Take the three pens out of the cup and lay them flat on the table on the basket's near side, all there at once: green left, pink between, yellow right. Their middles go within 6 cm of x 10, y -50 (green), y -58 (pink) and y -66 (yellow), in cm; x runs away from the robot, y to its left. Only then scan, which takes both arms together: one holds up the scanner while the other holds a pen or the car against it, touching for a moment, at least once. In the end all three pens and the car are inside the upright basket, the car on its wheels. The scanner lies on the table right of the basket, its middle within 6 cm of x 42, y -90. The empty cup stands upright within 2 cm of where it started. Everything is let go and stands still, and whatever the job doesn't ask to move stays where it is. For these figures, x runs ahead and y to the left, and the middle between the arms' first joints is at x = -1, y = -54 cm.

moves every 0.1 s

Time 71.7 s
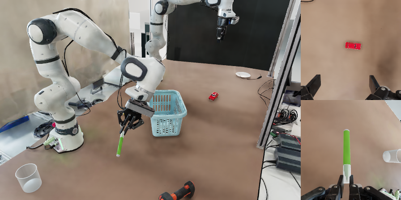C531 R470658439455584470413451492015e394553486 L627608632500600498448498415088e531555703

R582509596487474490490e523504511
R581510616488471487490e523505515
R556508590493479491490e517504512
R544508594495480490490e515504513
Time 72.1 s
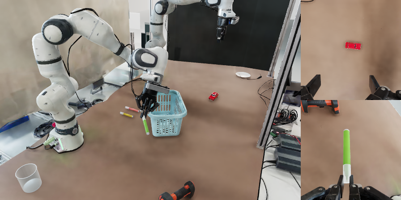C531 R491659472475583450413458474015e400554491 L627608632500600498448498415088e531555703

R535508589497481490490e513504512
R530508591498481489490e512504513
R521508584499484491490e510504512
R513507560500489494490e508503509
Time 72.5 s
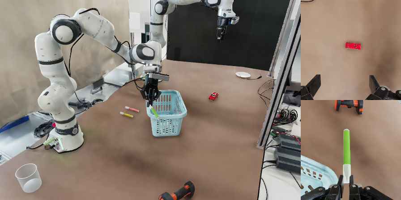C531 R498661499493582444416465459015e402555495 L627608632500600498448498415088e531555703

R509505529500494496490e505502505
R508505507501497498490
R507504496
R506504494
